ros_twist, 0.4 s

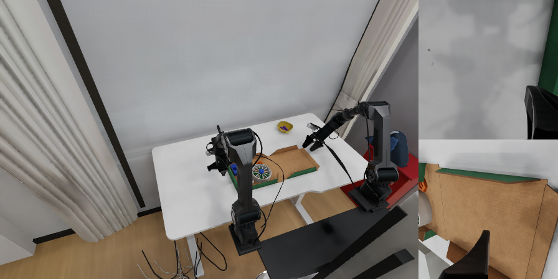R 365 -271 56, -3 61 -79, 5 -79 -61, 85. L 298 285 96, -2 -10 -100, 3 -99 10, 0. Camera -323 530 961, 70 -20 -69, -28 -96 -1

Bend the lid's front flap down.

right_twist: {linear: {x: 0.001, y: 0.021, z: -0.035}, angular: {x: 0.00, y: 0.01, z: 0.00}}
right_gripper: {position: 0.085}
left_twist: {linear: {x: 0.000, y: 0.000, z: -0.001}, angular: {x: 0.00, y: 0.01, z: 0.00}}
left_gripper: {position: 0.000}
